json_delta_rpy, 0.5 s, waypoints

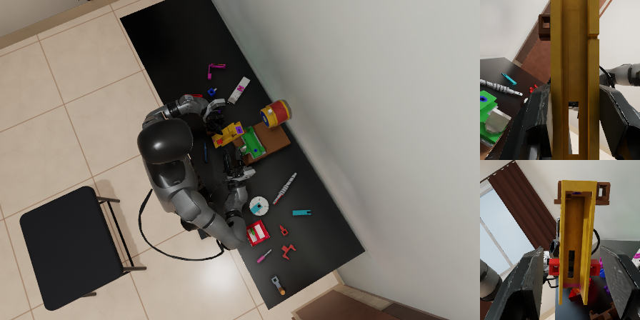R 210 1 187, 27 88 40, 83 -1 -55, 47. L 219 77 187, 21 -94 26, -82 -2 57, 35. Camera 87 -322 1257, 12 25 -96, 90 -44 0

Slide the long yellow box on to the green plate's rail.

{"right": {"position": {"x": 0.3, "y": -0.1, "z": 0.1}, "rotation": {"roll": 0.0, "pitch": -0.1, "yaw": 0.0}, "grip": 0.60}, "left": {"position": {"x": -2.2, "y": -4.8, "z": 7.7}, "rotation": {"roll": -1.6, "pitch": -1.6, "yaw": -1.2}, "grip": 0.00}}
